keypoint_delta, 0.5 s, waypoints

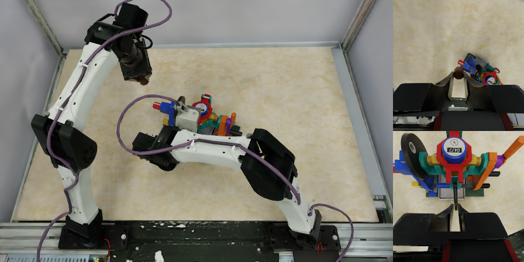R -52 851 429, 30 61 73, 94 -5 -35, 12. L -189 714 587, -1 87 49, 98 -9 18, 26. Camera 953, -3 87 49, 100 4 0

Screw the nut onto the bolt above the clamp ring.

R506451516495513488486515493 L500500500475503496525498505
